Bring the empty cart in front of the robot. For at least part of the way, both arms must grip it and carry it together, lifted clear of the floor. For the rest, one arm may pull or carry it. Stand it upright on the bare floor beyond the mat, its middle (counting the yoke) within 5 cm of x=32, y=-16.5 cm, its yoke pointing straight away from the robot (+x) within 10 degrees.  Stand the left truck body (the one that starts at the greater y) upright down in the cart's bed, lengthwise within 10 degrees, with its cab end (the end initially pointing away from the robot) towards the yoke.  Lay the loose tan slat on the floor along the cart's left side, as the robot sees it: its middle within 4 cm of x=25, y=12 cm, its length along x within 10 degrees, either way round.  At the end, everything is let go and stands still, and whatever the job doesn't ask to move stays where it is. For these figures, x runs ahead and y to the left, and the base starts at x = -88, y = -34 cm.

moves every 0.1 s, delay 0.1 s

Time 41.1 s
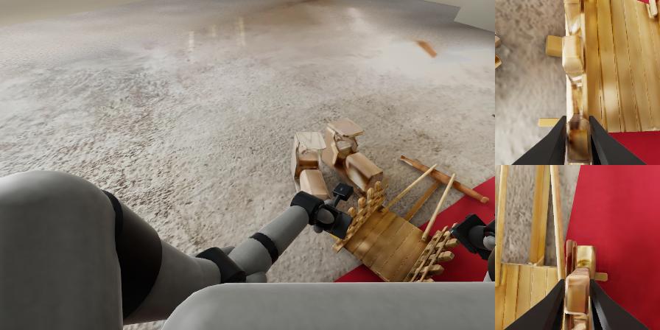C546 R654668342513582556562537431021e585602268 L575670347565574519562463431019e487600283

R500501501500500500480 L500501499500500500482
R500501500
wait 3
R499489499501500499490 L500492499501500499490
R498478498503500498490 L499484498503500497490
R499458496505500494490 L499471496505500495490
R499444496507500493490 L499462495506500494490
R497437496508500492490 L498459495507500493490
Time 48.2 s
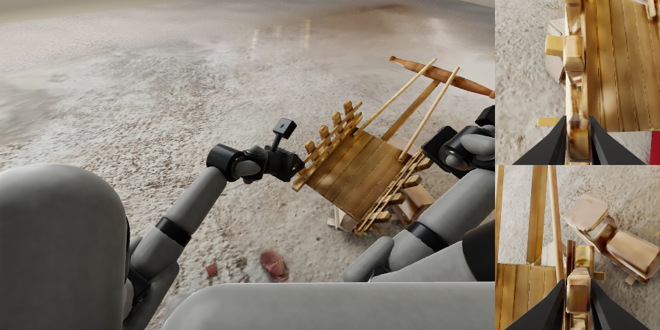C546 R615604364528559576574537444021e550605280 L538623368578548540558469425018e453599278

B503496518
B503495518
B503496518
B503496519
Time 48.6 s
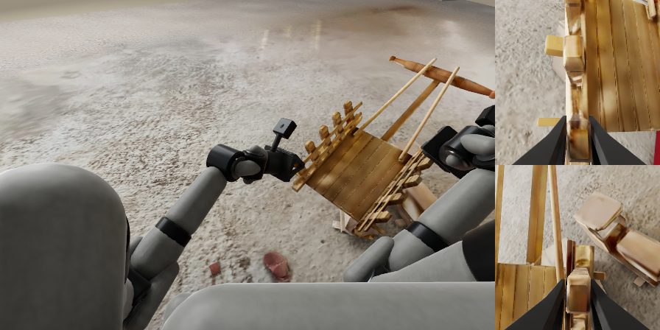C546 R615604364528559576574537444021e550605280 L538623368578548540558469425018e453599278

B503496519
B503496519
B503496519
B503496519
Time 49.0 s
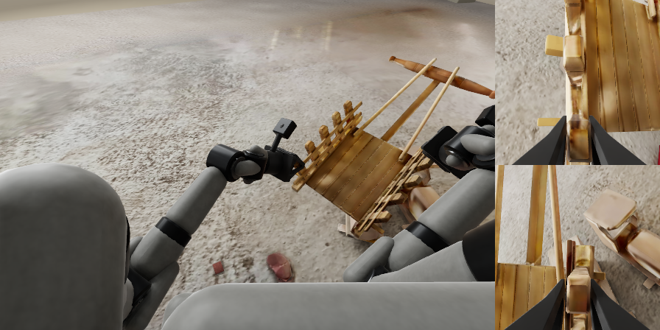C546 R615604364528559576574537444021e550605280 L538623368578548540558469425018e453599278

B503496519
B503496518
B503496518
B503497518
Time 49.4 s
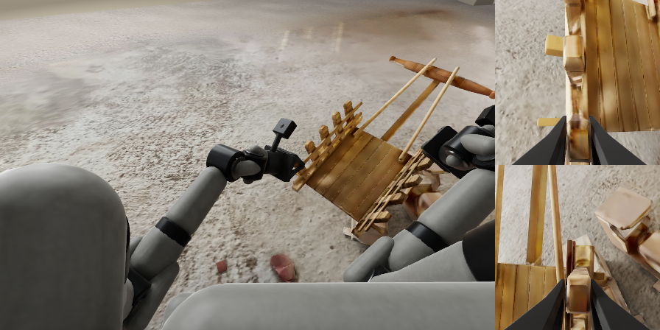C546 R615604364528559576574537444021e550605280 L538623368578548540558469425018e453599278

B503497518
B503497519
B503496519
B503496519
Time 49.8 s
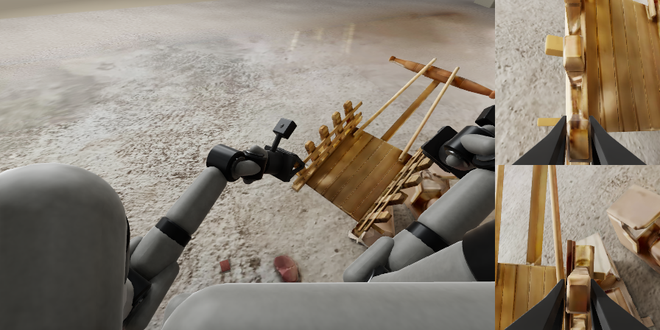C546 R615604364528559576574537444021e550605280 L538623368578548540558469425018e453599278

B503496519
B503496519
B503496519
B503496518
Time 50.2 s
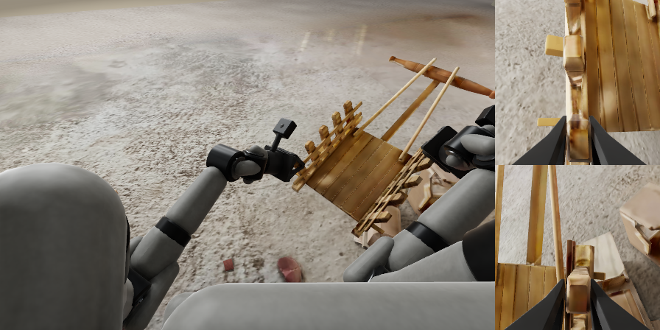C546 R615604364528559576574537444021e550605280 L538623368578548540558469425018e453599278

B503496518
B503496518
B503496519
B503496519
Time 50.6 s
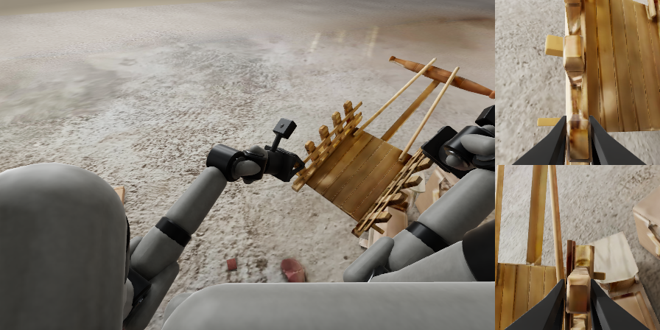C546 R615604364528559576574537444021e550605280 L538623368578548540558469425018e453599278

B503496519
B503496519
B503496518
B503496518
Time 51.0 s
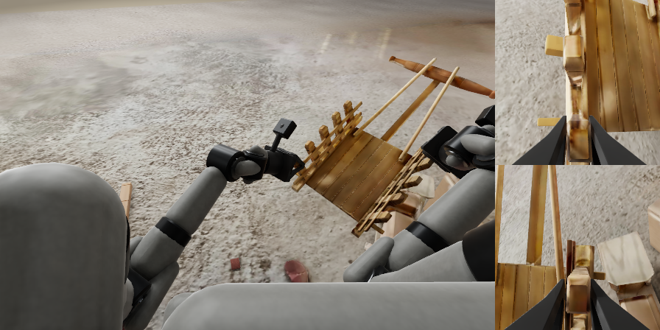C546 R615604364528559576574537444021e550605280 L538623368578548540558469425018e453599278

B503496518
B503496519
B503496519
B503496519
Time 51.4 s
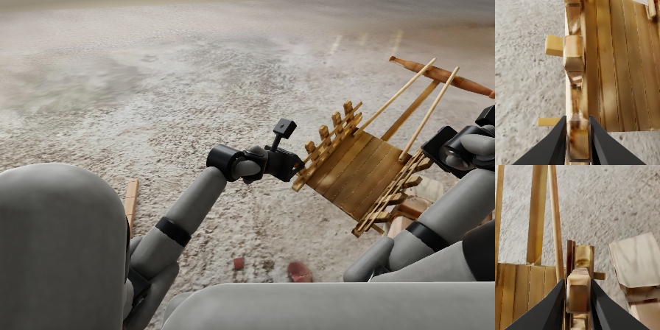C546 R615604364528559576574537444021e550605280 L538623368578548540558469425018e453599278

B502497513
B501498507
hold
hold
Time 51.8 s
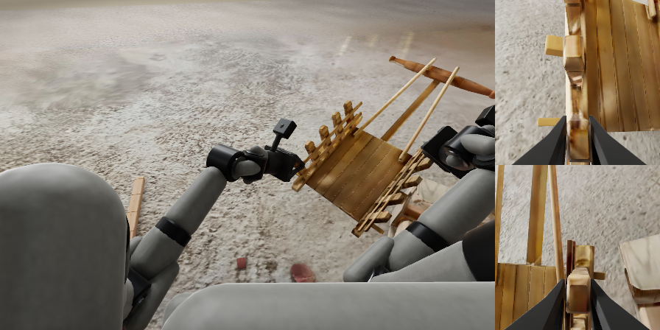C546 R615604364528559576574537444021e550605280 L538623368578548540558469425018e453599278

hold
R491505506499498500490 L491503500500498500490
R481508512498495501490 L481506500499496500490
R466516522496492501490 L465510500498492501490
R458522526495491502490 L457514498496490502490
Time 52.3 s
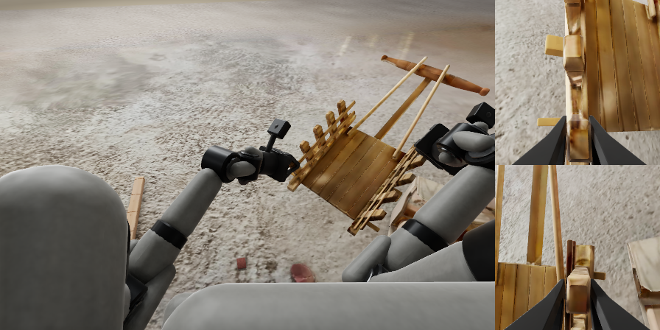C546 R611605368524560576576537447021e549604280 L533624368577548542561468427018e451600276

R453525528495490502490e484497505 L453516498496490503490
R455524526495491502490e483496506 L455515498496490503490
R453523526496490502490 L456514497496490502490
R453523526495490502490 L456513496497490502490
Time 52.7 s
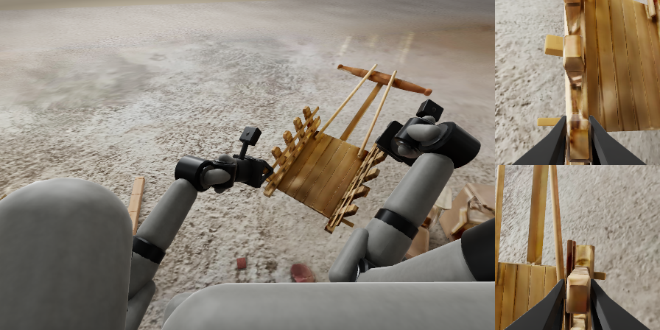C546 R590614381510565575583536457021e545603282 L512630368568554550572465440018e446602267

R453523523495490501490 L457514493497489502490
R452524520495490501490 L457514491496489502490
R451525516495490501490e485495505 L459515486496489502490
R451526513494490501490e485494505 L459516483496488502490
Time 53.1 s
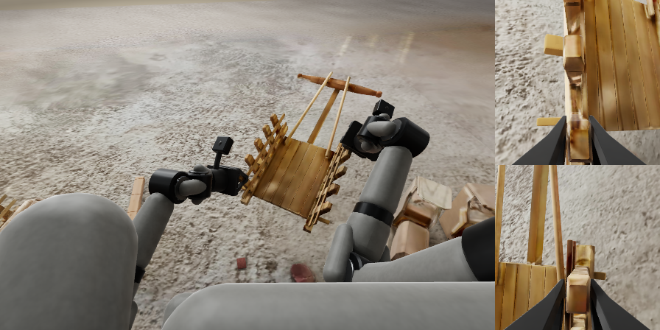C546 R570622390498569572588536468021e542602284 L495636364559558556580463453018e443604257

R448526510495489501490 L460516479497488502490
R449528507495489501490 L461517476497488502490
R449529502495488501490 L462519471496488502490
R449530498495488501490 L464520467496487501490
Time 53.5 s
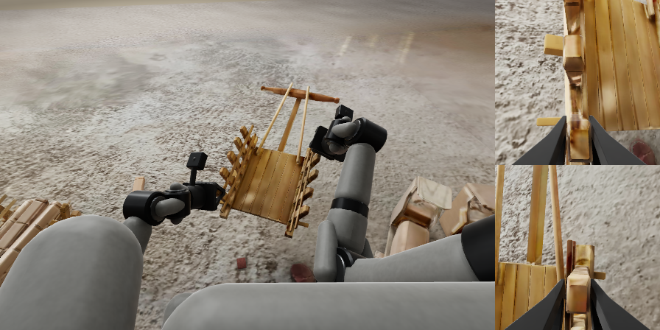C546 R549631394485573566591536481021e539600285 L479642355548562562588463469018e443606244

R449530495495488500490 L467520464496487501490
R450531492495488500490 L468521463496487501490
R451531490495488500490 L470521463496488501490
R449529491496488500490 L470521463496488501490e507495462
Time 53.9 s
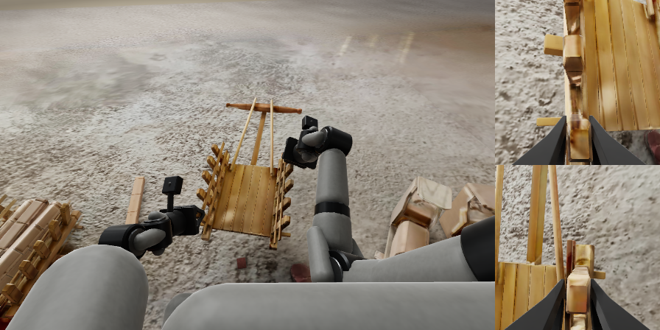C546 R528642392473577558593536495021e538600284 L466650342537566566592463486018e446606229

R449529491496488500490 L471520464496488501490e508494465
R449528491496489500490 L472518466496488501490
R449526492496489500490 L473517469496488501490
R449524494497489500490 L474517470497488501490
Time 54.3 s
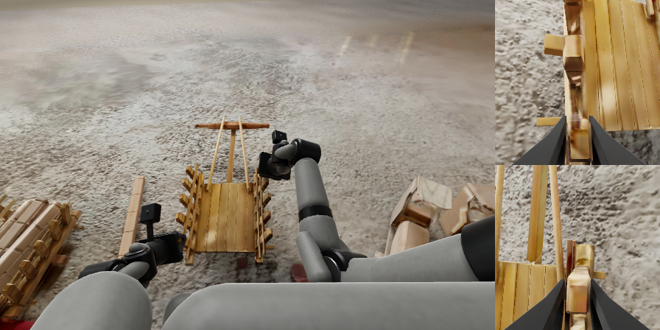C546 R508654387464580548593537508021e537598286 L455658328526570566593463504018e449604217

R462524497498492500490 L481518480497491501490
R475525499498495500490 L488521488497494500490
R489523502498498499490 L494521496498497500490
R494519503 L497518500499498501490
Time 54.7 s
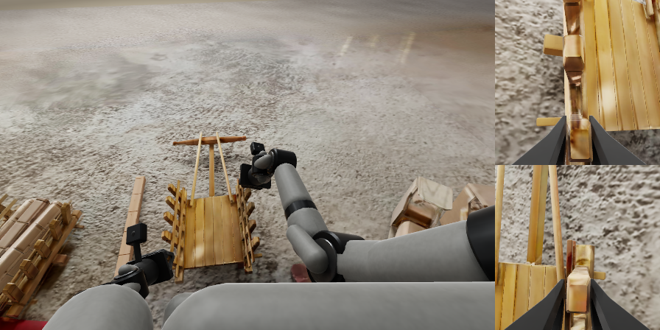C546 R497666385460582541591538514021e536593292 L449666321520573565592463514018e452604212

R497512505500500499490 L497512503499499501490
R497507505e503485516 L496508504
R497501504 L497504503
L498501502
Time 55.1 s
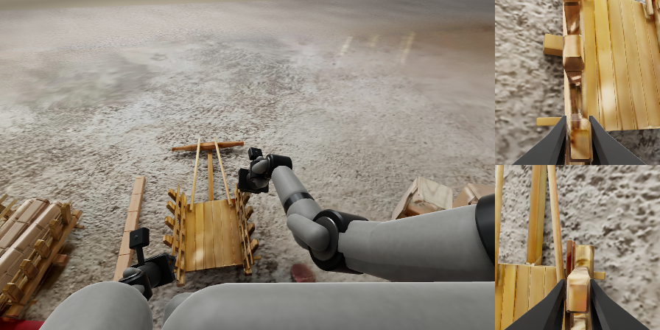C546 R496669387459581541591538514021e536589296 L449669322519574565592464515018e452604213

L498502501
L498501501
L498501501
hold
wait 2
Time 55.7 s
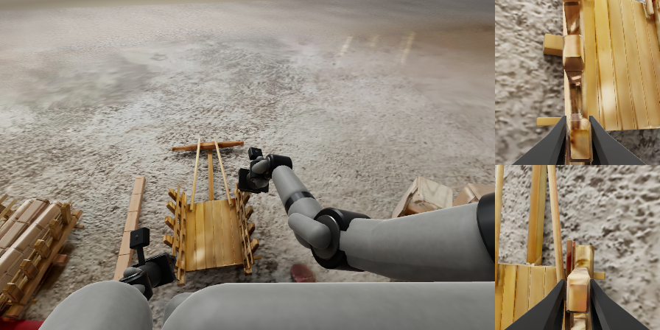C546 R496669387460582541592538514021e537588297 L449670322519574565592463514018e452604214

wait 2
R499501500499500500540 L499501500500500500540
R499501500499500500540 L499500500500500500540
R498501499499500501540 L500500500500500500536
R500512490497499500540 L501500500500500500516
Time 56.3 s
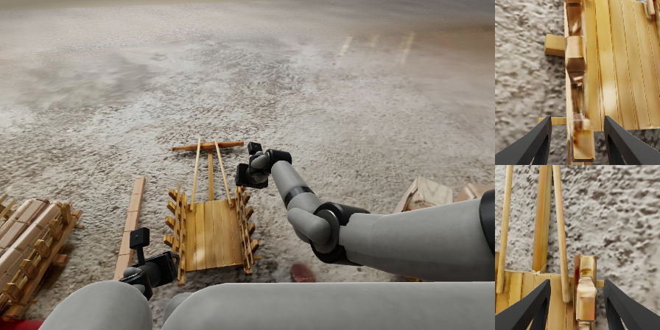C546 R495665390460580544591538515052e537587298 L449670322519574565592464514050e452604214

R502515488496499500531
R503512491497500499518
R504506496499500499505
R502503498
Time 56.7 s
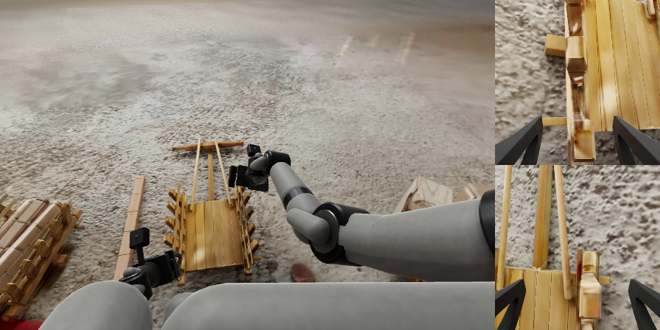C546 R495667388460581542591538514089e536587298 L449670322519574565592464515059e452604214

R502502499
hold
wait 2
R503492497 L499499500
R507484493 L498496500
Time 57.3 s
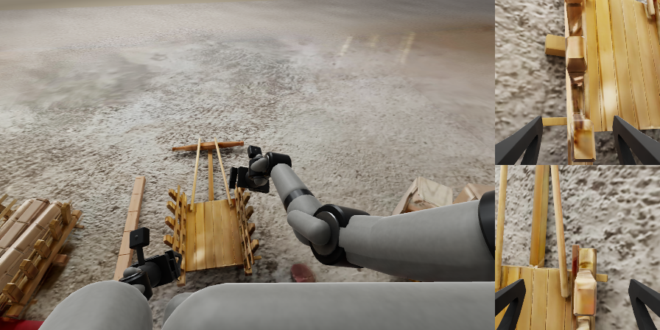C546 R496666387460582541592537515089e537590295 L449670322519574565592464515059e452604214

R515476486 L497492499499500499500
R521474478 L496488499
R539478480499503498500 L496487499498501499500
R551483485500503496500 L496487499
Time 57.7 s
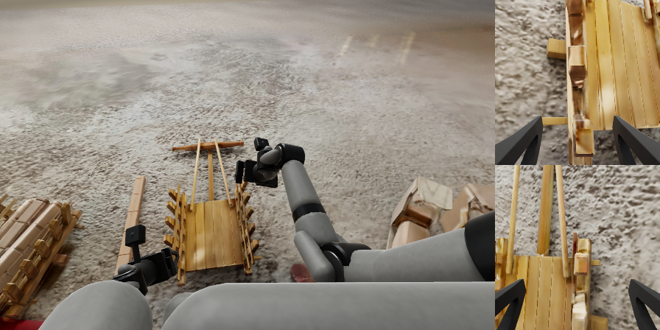C546 R505654382461582543592536514089e541599286 L447666322520575563592463515059e452604214

R564491490501504493500 L495487499498500500500
R568495492501504493500 L495487500
R569495494501504493500 L495487501498500500500
R567494495502503493500 L494487501
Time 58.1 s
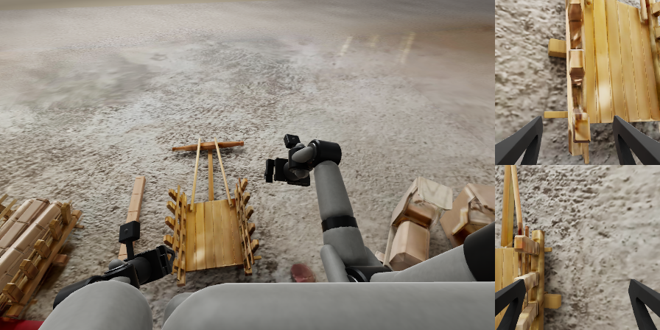C546 R532650380474585546596525509089e551605280 L445661320521577560591463515059e451604214

R566493496502503493500 L493486504499500500500
R567492496502503493500 L493487504
R567491497502503493500 L490487506499501500500
R566489498502503493500 L489488507
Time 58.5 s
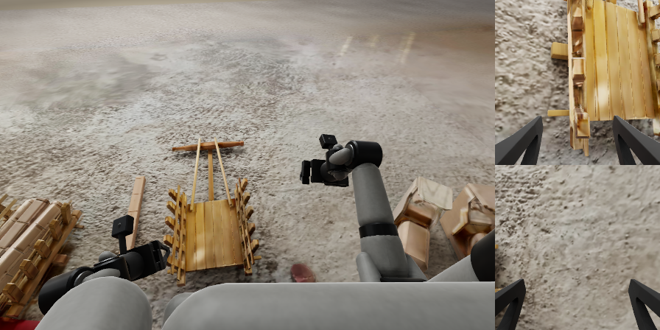C546 R557648378484586549599515505089e562606277 L443657321522578559591462516059e450604216

R565490497502505494500 L488490511499501500500
R563490496502508494500 L487493512499502500500
R548492495502513495500 L484494513499502500500
R533495494502516497500 L485494513
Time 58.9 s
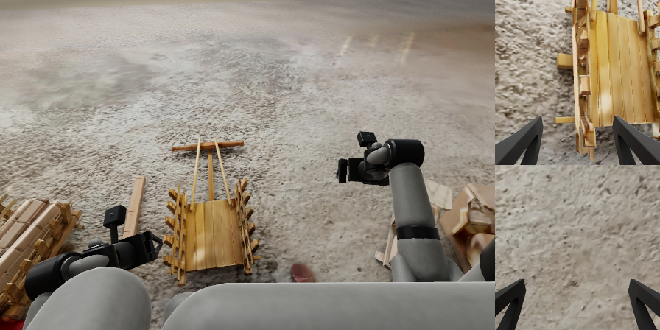C546 R584644376498585552600505494089e572605275 L438653325522578558592463515059e447604221

R520498493501518498500 L487495513499502499500
R516500492501519499500 L487495513
R515499492501520499500 L486494514500503499500
R515499492502520499500 L487494514500503499500
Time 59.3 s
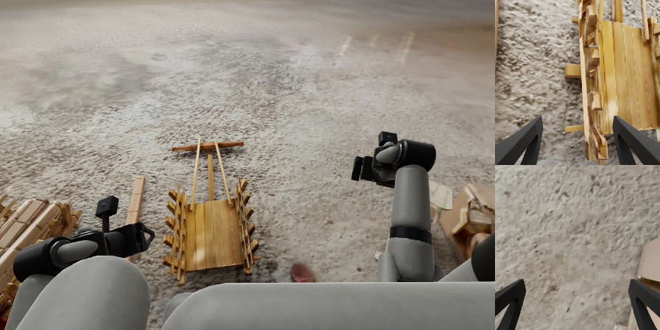C546 R595642373517585551594501466089e562607276 L432651330524579556592462513059e441603227

R518501486502520499500 L485495513
R523502479502520499500 L487494513499502499500
R527508465501512500500 L487495513
R526513456500503500500e496514472 L487494514500503500500
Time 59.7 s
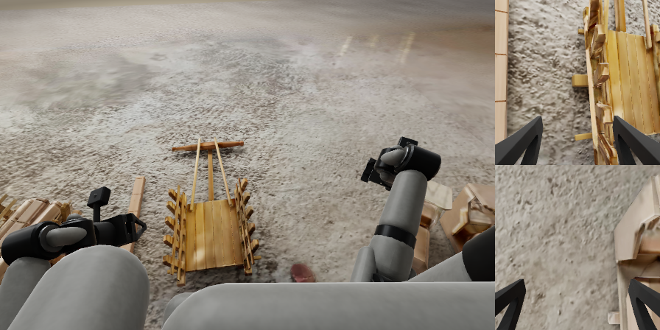C546 R605642365531583547583500444089e554608273 L425649335525580555592463512059e435600233

R528518448499499500500e507516461 L489495513500503499500
R527520446498498501500 L487496512499502500500
R523517451499496501500 L486496513499502500500
R522515455499496501500 L488495513
